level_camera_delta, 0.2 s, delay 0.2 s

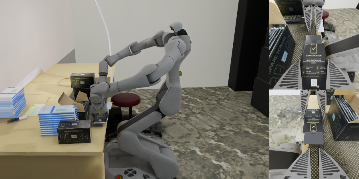R -244 791 1788, 1 78 -62, -100 -2 -3, 24. L -234 783 1618, -3 76 65, 100 0 5, 84. Base. Camera 823, 0 34 94, 100 0 0

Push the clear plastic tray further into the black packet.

R505503471498499496501 L500500500500500500495
